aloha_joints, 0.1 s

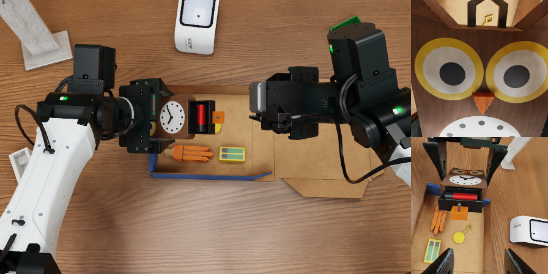R joints 21 81 70 -36 -38 -65, 310 -20 261, 27 77 -58, 91 0 42, 39. L joints -6 87 64 -44 32 -94, 329 132 161, 26 -56 -79, 95 0 32, 77. Camera 35 39 905, 32 3 -95, -1 -100 -4
[-0.096, 1.524, 1.112, -0.776, 0.557, -1.638, 0.81, 0.373, 1.410, 1.223, -0.635, -0.668, -1.136, 0.42]

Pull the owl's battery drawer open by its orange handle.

[-0.148, 1.391, 0.976, -0.886, 0.329, -1.575, 0.59, 0.373, 1.395, 1.245, -0.639, -0.665, -1.142, 0.43]
